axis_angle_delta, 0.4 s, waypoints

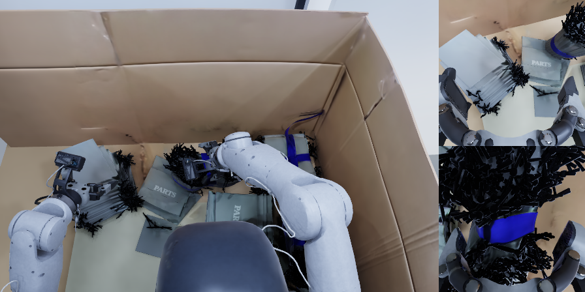R 559 21 208, 29 40 -87, 90 20 39, 121. L 459 350 336, 78 -20 -59, -25 -97 0, 121. Camera 78 -6 1226, 47 -1 -88, -3 -100 0

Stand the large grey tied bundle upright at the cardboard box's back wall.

right position: 0.0 -0.1 -4.0; rotation: -0.59 0.79 -0.16 0.1
